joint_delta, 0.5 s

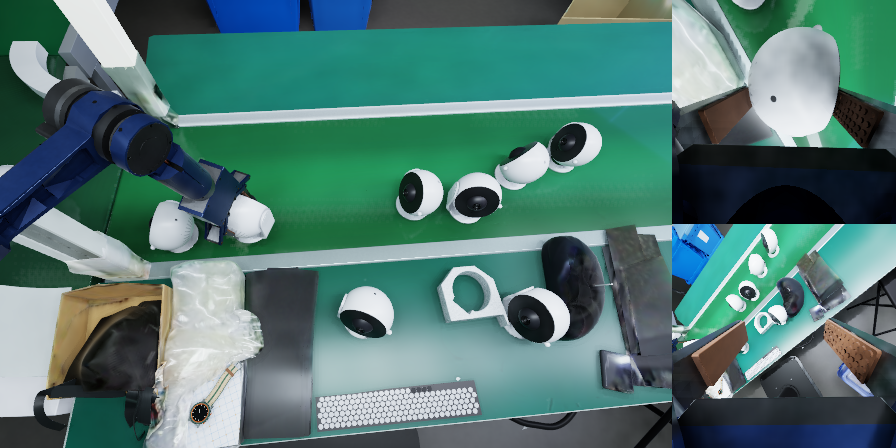R joints 98 -44 -150 -58 -144 -85, 240 -507 461, 57 -1 -82, -52 -78 -35, 75. L joints -1 79 -27 80 -70 81, 659 179 172, 22 -3 -98, 91 -36 22, 73. Camera 367 1 780, 40 -2 -92, -3 -100 1

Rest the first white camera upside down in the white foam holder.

L493493491499495496460
